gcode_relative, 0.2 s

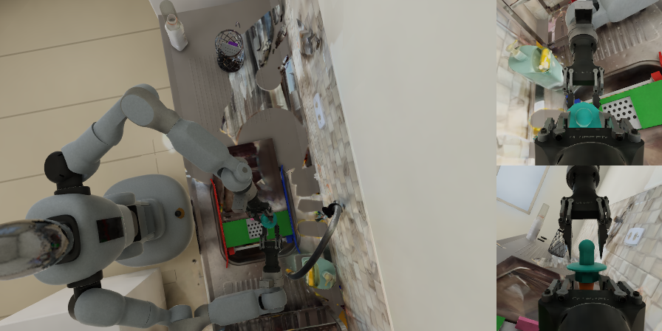R 618 -92 139, 17 99 0, 90 -15 41, 38. L 599 -89 174, 26 -61 -75, -89 15 -43, 48. Camera 537 16 1456, 3 9 -100, 98 -19 1

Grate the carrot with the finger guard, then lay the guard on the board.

T1 G91 G1 X0.0 Y0.0 Z0.0 A0.0 B0.0 C0.0 S0.0
T2 G91 G1 X0.7 Y-2.2 Z-3.3 A0.0 B0.0 C0.0 S43.6
